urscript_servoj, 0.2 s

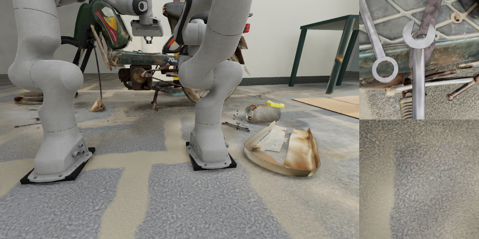R joints -1 -38 -1 -159 0 120 45, 329 -306 312, -1 1 -100, -2 -100 -1, 78. L joints -19 7 -15 -90 13 116 16, 572 -37 517, 36 -4 -93, -14 -99 -1, 8. Camera -646 -98 403, 93 -11 -35, -12 -99 0
servoj([-0.0113, -0.6672, -0.0103, -2.7723, 0.0044, 2.1000, 0.7823]) # right
rq_move(0) # right
servoj([-0.3296, 0.1246, -0.2622, -1.5753, 0.2219, 2.0251, 0.2836]) # left
rq_move(228) # left

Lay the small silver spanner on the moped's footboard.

servoj([-0.3278, 0.4626, -0.2314, -1.0835, 0.2263, 1.8424, 0.3937]) # left
rq_move(243) # left
